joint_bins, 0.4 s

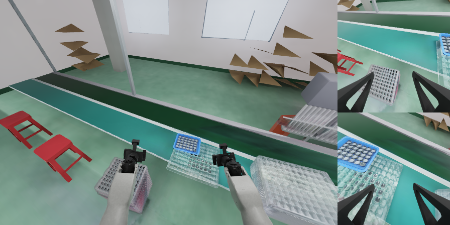R joints 6 -8 0 97 0 -41 -1, 586 -291 165, 76 -10 -65, 1 -99 15, 89. L joints -5 9 -1 -98 0 41 0, 605 281 200, 80 6 -60, -3 -99 -14, 89. Torso joints -158. Base. Head 0 40. Camera 155 60 924, 76 0 -65, -1 -100 -1

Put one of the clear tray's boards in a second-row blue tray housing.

128 128 128 128 128 128 128 252 128 128 128 128 128 128 128 252 128 141 120 133 128 128
